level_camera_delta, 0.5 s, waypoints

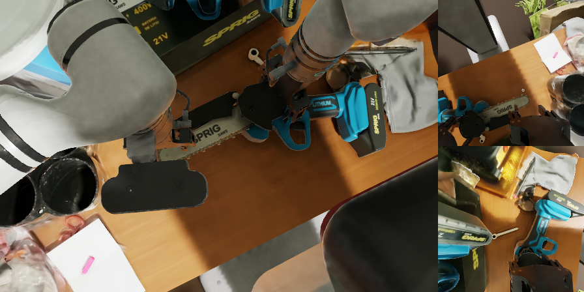R 91 658 204, -12 99 -2, 51 5 -86, 60. L -79 610 116, 0 100 0, -100 0 -8, 54. Camera 763, 0 98 19, 100 0 0

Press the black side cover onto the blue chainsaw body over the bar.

R497508499499499496459 L500500500500500500501
